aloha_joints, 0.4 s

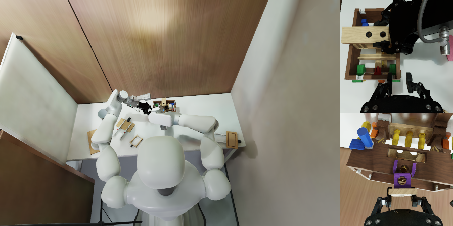R joints 103 2 -116 -72 -32 -12 67, 609 -10 181, 70 -16 -69, 4 98 -19, 34. L joints -94 20 113 -36 -67 0 -77, 580 82 180, -3 -71 -71, -100 5 -1, 25. Camera -136 -29 1298, 52 -2 -85, -7 -100 -3
[-1.632, 0.349, 1.978, -0.623, -1.164, 0.005, -1.338, 0.36, 1.798, 0.042, -2.032, -1.250, -0.557, -0.203, 1.177, 0.48]

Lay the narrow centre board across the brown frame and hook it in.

[-1.624, 0.331, 1.977, -0.598, -1.167, 0.007, -1.347, 0.34, 1.821, 0.030, -2.066, -1.251, -0.525, -0.190, 1.156, 0.00]
